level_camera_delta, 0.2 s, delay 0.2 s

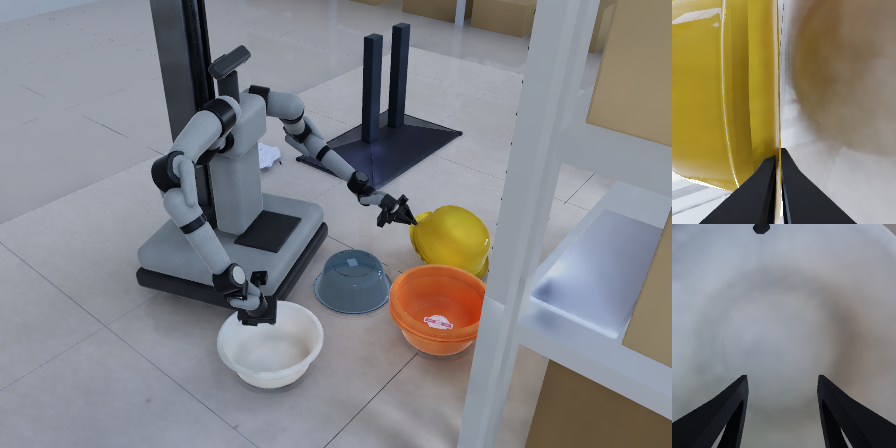R -196 1172 1237, 13 92 36, 99 -12 -4, 44. L 269 1196 1756, 79 42 -45, -38 91 19, 3. Camera 1333, 0 56 83, 100 0 0

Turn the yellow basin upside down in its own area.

R478498485491487500501 L500522492501491498497
